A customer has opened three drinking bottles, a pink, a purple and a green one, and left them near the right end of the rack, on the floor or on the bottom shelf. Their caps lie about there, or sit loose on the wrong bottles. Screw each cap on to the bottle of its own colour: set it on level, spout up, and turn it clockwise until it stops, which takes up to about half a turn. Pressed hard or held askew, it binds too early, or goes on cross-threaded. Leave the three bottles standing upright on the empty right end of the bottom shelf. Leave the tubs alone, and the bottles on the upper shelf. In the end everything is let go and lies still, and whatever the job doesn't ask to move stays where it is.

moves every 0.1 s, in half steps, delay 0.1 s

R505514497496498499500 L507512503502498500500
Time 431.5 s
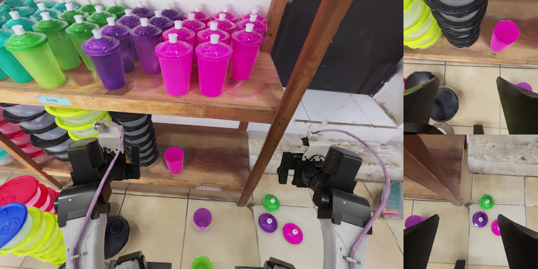C549 R581636333501554584600499500087 L443635336500554584600501500087

R511528496492496500500 L514522507504496499500
R524558489483492497495 L531546514510488500500
R530580488477486497495 L542558518516484501500
R537606482471478496492 L551586518518474500500
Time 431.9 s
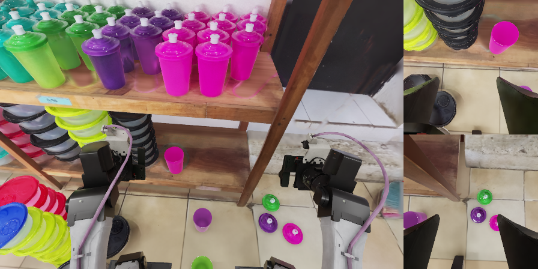C549 R586645330501561579600498499083 L450642339501549587600501499087

R541620481468472494495 L550602522520464500500
R545628479466470493493 L548616523518456500500
R545630479465466491495 L539618522521450502500
R547630478467466486492 L531608522521450504500
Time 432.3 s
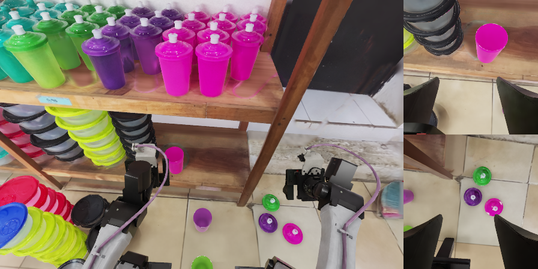C549 R593664327496576565600498507075 L463658344495538592600500506087

R551630479467468486494 L524604519519450504500
R557628480468470482492 L520600516516454507500
R563630477465472481495 L519596514514458509500
R564632473465474479492 L521584514516460509500
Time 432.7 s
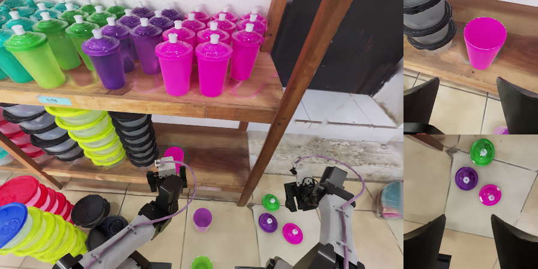C549 R602690322492589545597497524065 L474678351476526594597499525087

R567634470463474477495 L523586514517464511500
R566634466463476477492 L524588516515466511500
R566636464461478478495 L522590516513466514500
R564636462463478477493 L518576529513470512500
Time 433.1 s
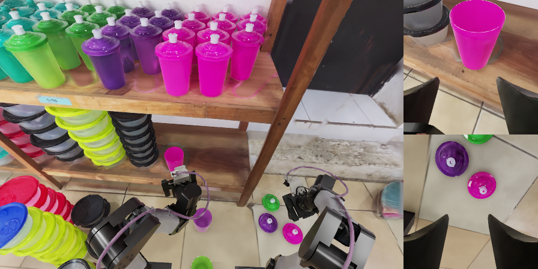C549 R612713319497596527593493536056 L480695354462517591592501538087

R564636462463480477495 L519554543514474509500
R556624464467484478494 L506532548510480510500
R548614468472486481500 L494520548504486509500
R534586475479490488500 L491504535502492508500
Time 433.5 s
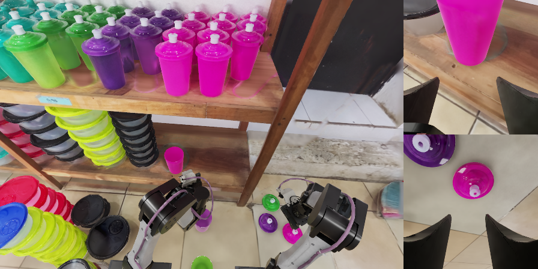C549 R620735315506599511588490546049 L483704360454510588589500546087

R525568481486494493500 L491496524501494506500
R519534492493496495500 L497494515
R514514499 L501496514
R513502503 L501496514
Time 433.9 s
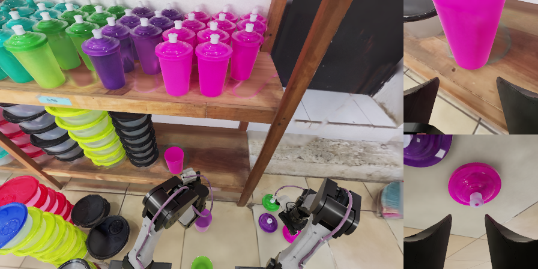C549 R621744312507600505587492549049 L481704362452509588588502548087

R513502505 L501496514
R513502505 L500496510
R511502506 L499498506
R512500508
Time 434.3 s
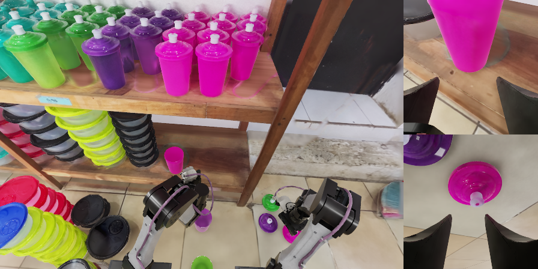C549 R622744312507600504587492549049 L481703363452508587588502548087

R510498508
R507498507
hold
hold
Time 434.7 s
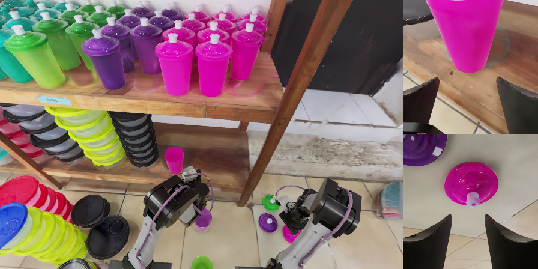C549 R623744313508600505587491549049 L481703363452508587588503548087

hold
R508510498 L494500509
R514520499 L488498523
R516534497 L476500544
R512542498 L474502561
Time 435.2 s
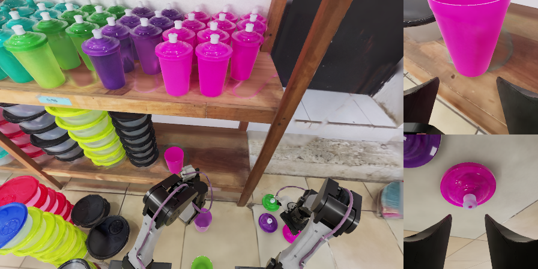C549 R625747313508600506587490548049 L478703366449507585586502551087

R506538499 L476506562498506500500
R502532498 L483506557498508500500
R502520500 L493506544498510500500
R500512500 L496506538498510500500
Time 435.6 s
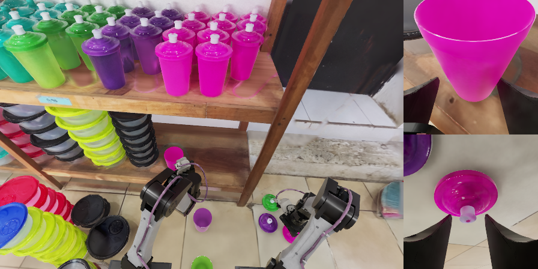C549 R626753313508600505587491549049 L472703376447508585585501553087

R500504500 L501506524498510500500
L506504517498508500500
L510504508498508500500
L509502506498506500500
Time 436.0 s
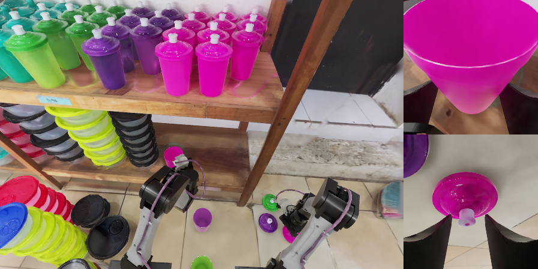C549 R626753313508600505587491549049 L472704379449508586586501551087

L507504505498506500500
L507504503
L505504503
L504502501
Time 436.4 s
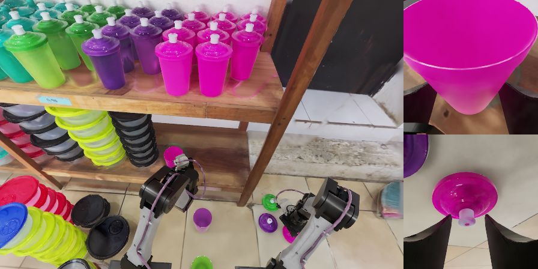C549 R626753313508600505587491549049 L472704379451508587587501550087

hold
hold
R498500498500500500460 L500500500500500500460
R498500498500500500460 L500500500498500500460
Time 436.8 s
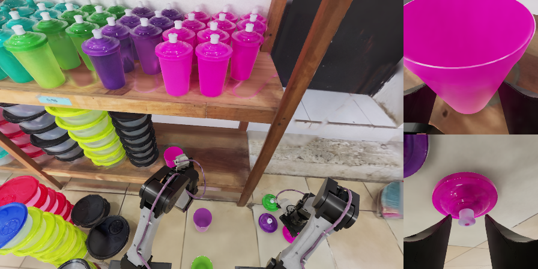C549 R626753313508600505587491549031 L473704379451508587587501549071

R498500498500500500469 L500500500500500500460
R498500498500500500480 L500500498500498500460
R498500498500500500480 L500500498500500500460
R498500498500500500480
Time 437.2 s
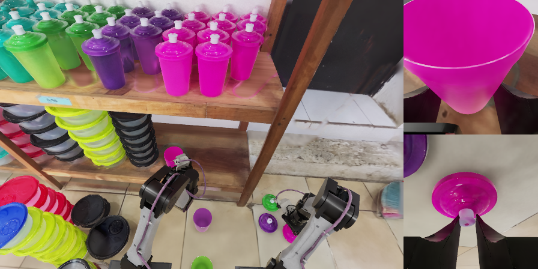C549 R627753313509599505587490549021 L473704379451508587587501549070

hold
hold
R495500497
R497500496
R497500496
R497500496
R497500496
R497500496
R498500498
R497500496
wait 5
R498484498 L498484498
R498468500 L498468498
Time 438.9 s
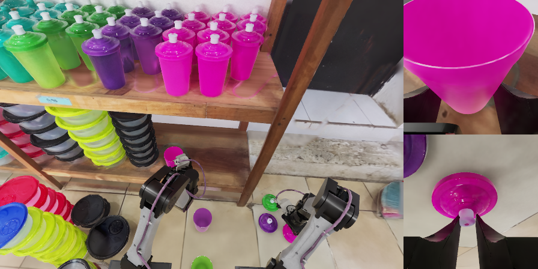C549 R627753313509599505587490549021 L473704379451508587587501549070

R485440499500496500490 L512446477500504500490
R484412513507492494490 L526426458502510500490
R461390518511484492490 L556432423505522497490
R432386518509476492490 L584450395507532494490
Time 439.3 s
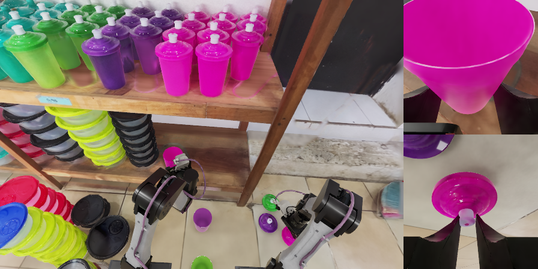C549 R620743308506600502585494552021 L475698373455510589589504544070

R408390511507472493490 L596482374503536495490
R404396510507472493490 L592496373503534495490
R400398508509476494490 L589504375502532491490
R400400510509478494490 L585510376502532489490
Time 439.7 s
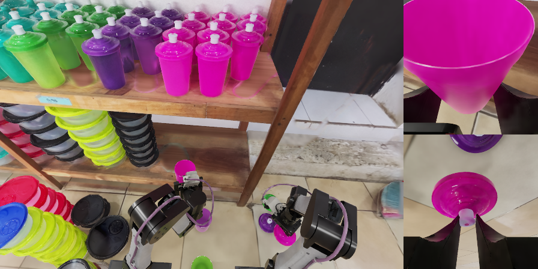C549 R601725306505600502573495568021 L492699351478512597598507521070

R398400513509482494490 L583518377501530487490
R397400517507486496490 L579526378499528486490
R399396523508490498490 L566528392500520488490
R401386543514494497490 L548532406500514490490
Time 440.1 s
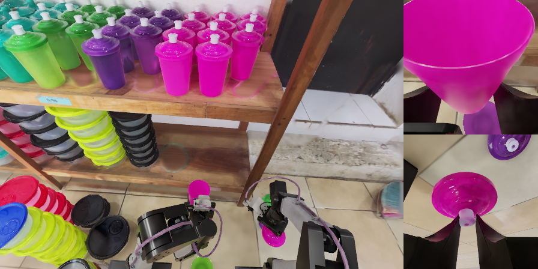C549 R583710302505600497560500580021 L507704330501515599600506498070

R398380558518498498490 L529528431500508490490
R394378559515500503490 L518522447500504492490
R390382562513502503490 L506510472502498491490
R384386563509502506490 L501502485502496491490
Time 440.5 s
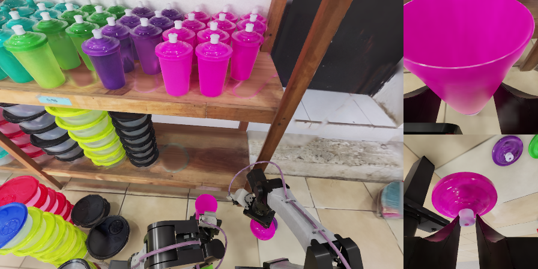C549 R566691308507600498553498585021 L512708320508516598599504491070

R376402562505500505490 L497498495503494493490
R370410562505498505490 L499496496503496495490
R357428558503492505490 L501496496503496495490
R348442554504490507490 L499496496
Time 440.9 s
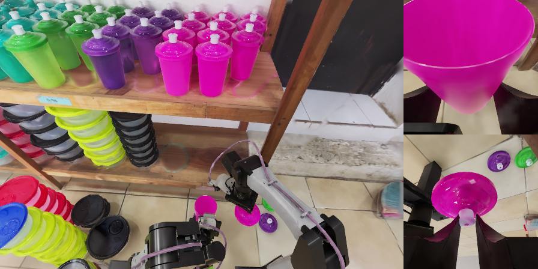C549 R550678315509600497547499588021 L512709320507516598600503492070

R350464543504490507490 L500496498
R356478534501492506490
R377492519501496506490
R394504510504500507490
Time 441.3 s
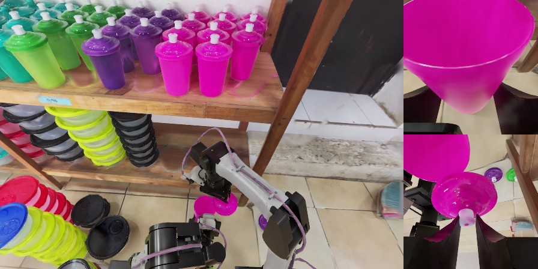C549 R525674322510599496537500593021 L511708320506515599600501494070

R423506502504504507490
R439504500504506507490
R460502502502506508490
R468500505501506506490 L504500499
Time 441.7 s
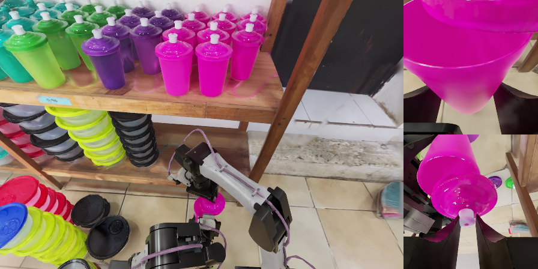C549 R518675321510599497537499593021 L511708320506515599600502494070

R475500505501504506490
R475500505501502506490
R476498505501502506490
R476498505501502506490
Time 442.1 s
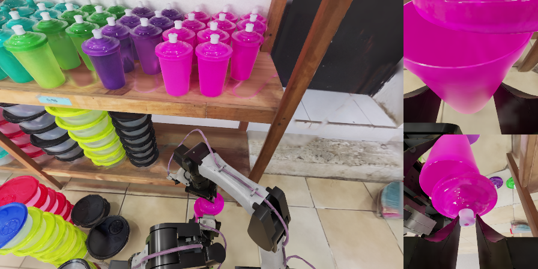C549 R517676322510599497538499592021 L511708320506515599600502493070

R482498502501502506490
R488498500
R494496501
R496496503
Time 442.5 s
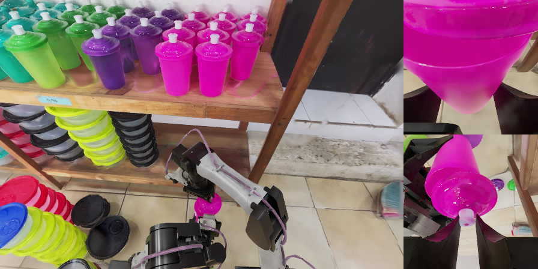C549 R515676321508600497539500592021 L512708320506515599600501494070

hold
hold
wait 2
R495502503488500509490
R491504504477502519490
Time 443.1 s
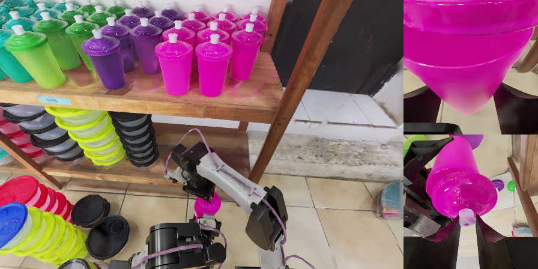C549 R514675322506600497539500592021 L512708320506514599600501494070

R492514502473500520490
R500522500473500516490
R498516492482496510490
R495510485489496506490
